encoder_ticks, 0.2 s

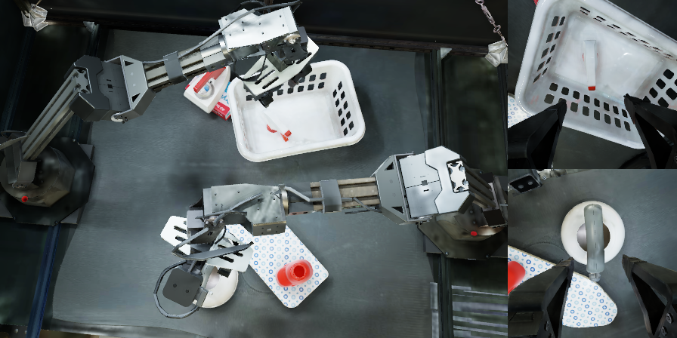R joints 10 37 -40 18 82 -61, -165 74 155, -32 11 -94, 32 95 0, 48. L joints 21 44 -57 1 104 -115, 180 -36 178, 2 1 -100, 70 -72 0, 61. Camera -211 -6 956, 28 1 -96, 8 -100 1
2160,2470,1595,2250,2981,1349,48,2284,2545,1396,2059,3234,742,61

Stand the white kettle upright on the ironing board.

2174,2494,1633,2251,2922,1342,48,2284,2545,1396,2059,3234,742,61
